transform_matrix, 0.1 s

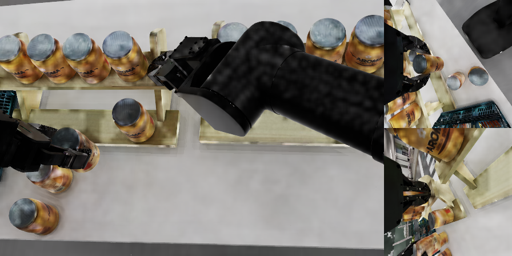R 554 22 153, 43 58 -69, -80 60 0, 0. L 401 175 153, 29 -17 -94, 52 86 0, 64. Camera 158 -192 853, 35 19 -92, 4 -98 -19
right matrix: -0.414 -0.800 0.435 0.554 -0.552 0.600 0.579 0.022 -0.724 -0.001 -0.690 0.153; gripper: 0.000
left matrix: -0.806 0.516 0.290 0.401 0.487 0.857 -0.170 0.175 -0.336 0.004 -0.942 0.153; gripper: 0.064

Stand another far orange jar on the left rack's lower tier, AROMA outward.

right matrix: -0.426 -0.802 0.419 0.548 -0.568 0.597 0.566 0.019 -0.704 0.003 -0.710 0.143
left matrix: -0.875 0.368 0.313 0.409 0.345 0.930 -0.128 0.172 -0.338 -0.004 -0.941 0.156; gripper: 0.052
